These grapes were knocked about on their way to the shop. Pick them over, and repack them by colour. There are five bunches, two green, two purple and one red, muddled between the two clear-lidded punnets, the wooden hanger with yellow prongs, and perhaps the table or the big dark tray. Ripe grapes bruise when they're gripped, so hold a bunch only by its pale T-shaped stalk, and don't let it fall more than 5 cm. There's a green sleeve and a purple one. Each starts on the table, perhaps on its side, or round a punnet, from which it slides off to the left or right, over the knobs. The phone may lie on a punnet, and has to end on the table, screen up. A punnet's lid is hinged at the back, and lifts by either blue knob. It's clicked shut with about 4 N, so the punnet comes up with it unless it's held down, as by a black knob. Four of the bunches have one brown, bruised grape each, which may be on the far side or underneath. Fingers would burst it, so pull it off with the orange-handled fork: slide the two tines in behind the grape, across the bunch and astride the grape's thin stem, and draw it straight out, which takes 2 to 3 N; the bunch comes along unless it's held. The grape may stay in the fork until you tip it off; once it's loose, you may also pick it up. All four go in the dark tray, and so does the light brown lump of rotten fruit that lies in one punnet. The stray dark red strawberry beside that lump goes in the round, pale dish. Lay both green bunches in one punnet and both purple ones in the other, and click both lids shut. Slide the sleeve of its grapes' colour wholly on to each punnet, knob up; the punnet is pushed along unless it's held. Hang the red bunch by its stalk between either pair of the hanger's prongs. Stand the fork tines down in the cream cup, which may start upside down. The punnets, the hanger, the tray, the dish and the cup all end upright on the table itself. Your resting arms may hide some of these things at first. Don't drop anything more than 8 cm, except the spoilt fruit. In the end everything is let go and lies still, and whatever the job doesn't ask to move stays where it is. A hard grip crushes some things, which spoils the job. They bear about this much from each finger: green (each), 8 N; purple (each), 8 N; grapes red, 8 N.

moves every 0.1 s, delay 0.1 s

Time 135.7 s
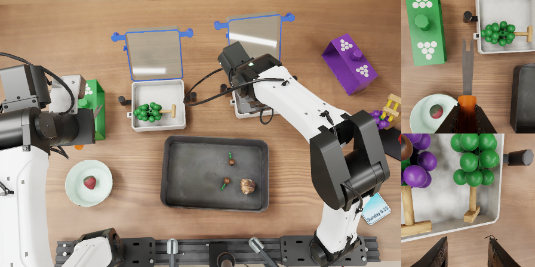C573 R542706338538590523591459509030 L439672306511593535599488501015

R509533499494498501500
R507535497493498501500
R503531496492497501500
R502530496493497500500
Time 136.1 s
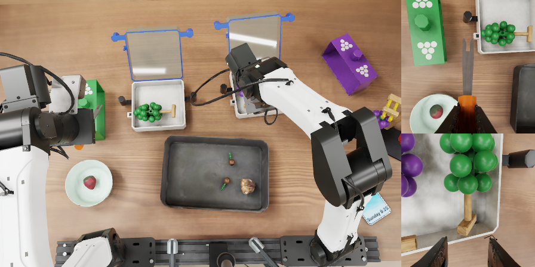C573 R546711339537590522591460509030 L439672306511593535599488501015

R502528498494498500500
R502528499495498500500
R503527498495498500500
R503521499496499500500
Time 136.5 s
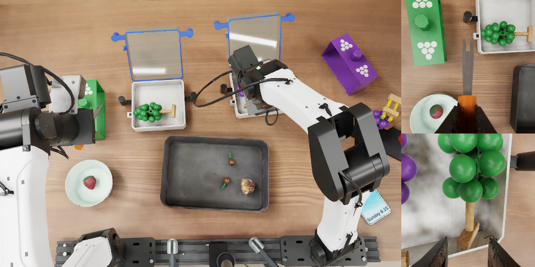C573 R547715340537590523591460510030 L439672306511593535599488501015

R503516500497499500500
R503513502498500500500
R503513501499500500500
R502513500
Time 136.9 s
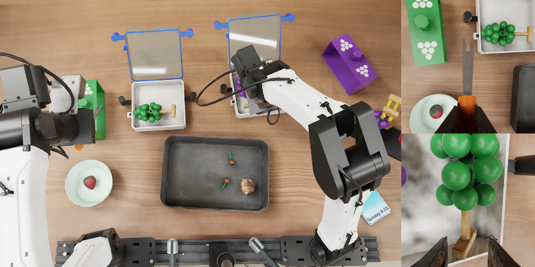C573 R548715342537590524591460509030 L439672306511593535599488501015

R501512498
R500511497497499499500
R500511498497499499500
R500511498497499499500
R500511498497499499500
R500511498497499499492
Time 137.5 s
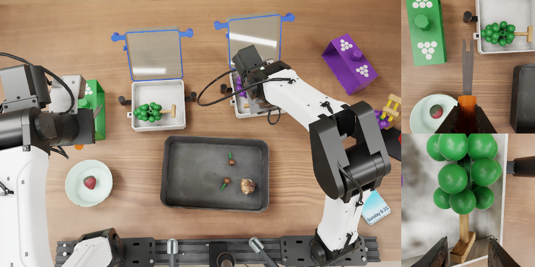C573 R548716342537590524591460509030 L439672306511593535599488501015

R499509498498499499492
R499505499499500500487
R499502499499500500491
hold
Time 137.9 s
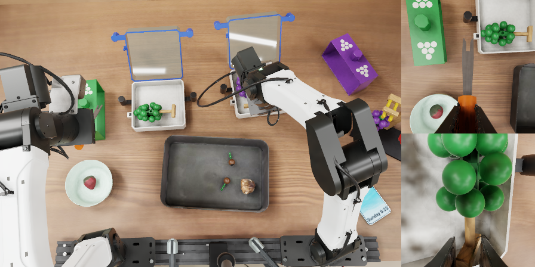C573 R548718341537590522591460510014 L439672306511593535599488501015

hold
hold
hold
hold
hold
hold
hold
hold
hold
hold
R499499502
R499499502
hold
R499499502
R499498502
R499499501
R499499501
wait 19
R500499500501500500505
R500499500501500500505
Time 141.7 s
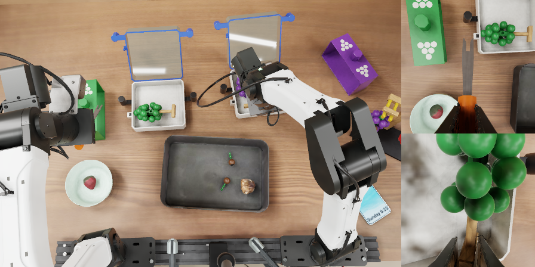C573 R548719341537590521591460510016 L439672306511593535599488501015

hold
hold
hold
hold
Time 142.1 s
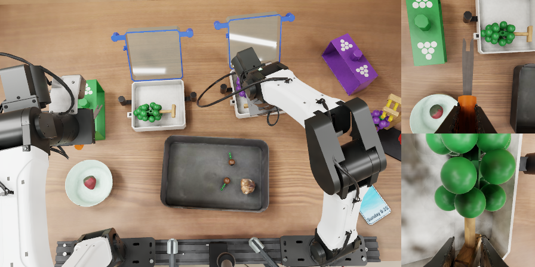C573 R548719341537590522591460510018 L439672306511593535599488501015

R501499500500500500493
R501499500500500500493
hold
hold
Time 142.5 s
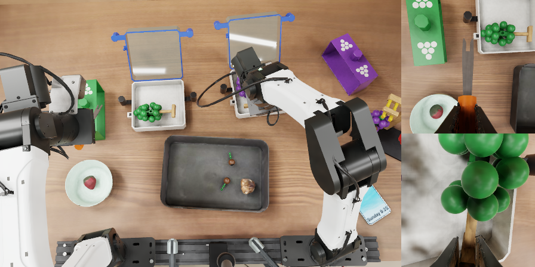C573 R548719341537590522591460510012 L439672306511593535599488501015

hold
hold
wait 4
R500499499500500500505
R500499499500500500505
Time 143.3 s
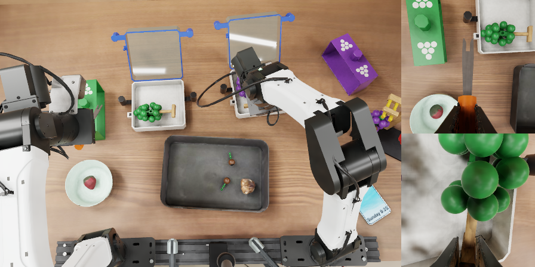C573 R548719341537590522591460510014 L439672306511593535599488501015

hold
hold
hold
hold
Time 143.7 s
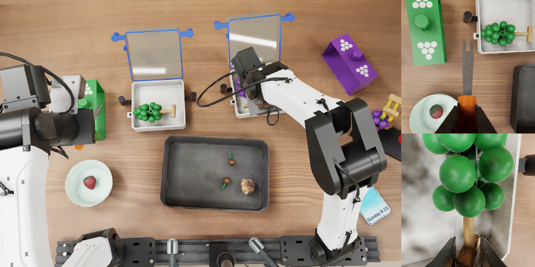C573 R548719341537590522591460510017 L439672306511593535599488501015

R500501499500500500493
R501501499500500500493
hold
hold
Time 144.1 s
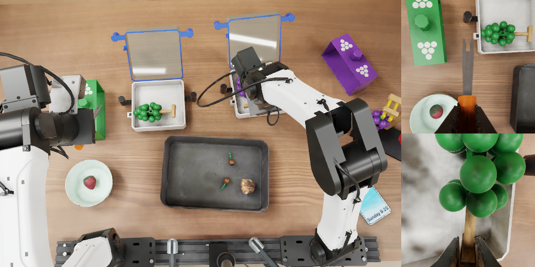C573 R548718341537590522591460510011 L439672306511593535599488501015

hold
hold
R498489504502500501500
R496476509504500502500
R495468508504500503500
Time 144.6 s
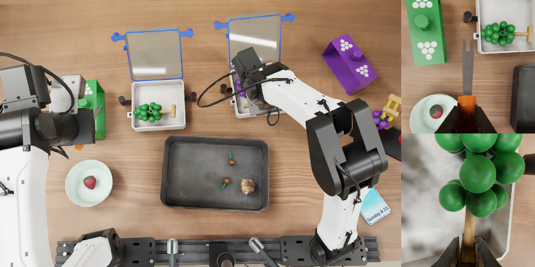C573 R549718341537590522591460510011 L439672306511593535599488501015

R493464510504500504500
R492462513504499509500
R493462514503499513500
R495461516502499518500
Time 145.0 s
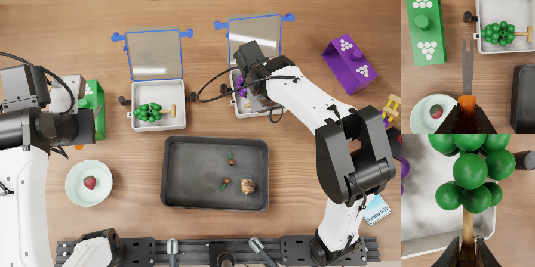C573 R547709340532592521593466511011 L439672306511593535599488501015

R496460518502500522500
R495474514502499516500
R494488509501499510500
R493499505500498504500
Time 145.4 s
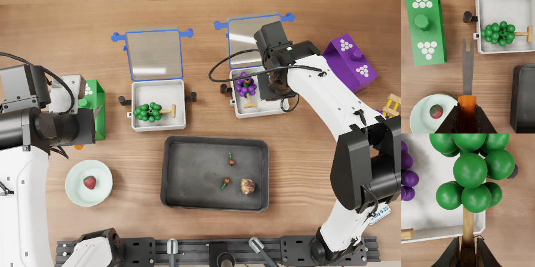C573 R548702343518596521598480509011 L439672306511593535599488501015

R495502504
R497505504500499500500
R498508502499500499500
R500511500498500498500
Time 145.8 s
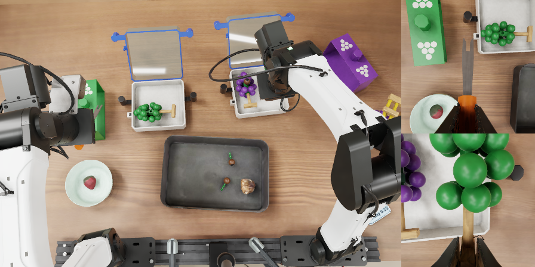C573 R548702343516596521598481510011 L439672306511593535599488501015

R501510501
R501510501
R501509501
R501509501
R501509501
R501509501
R501509501
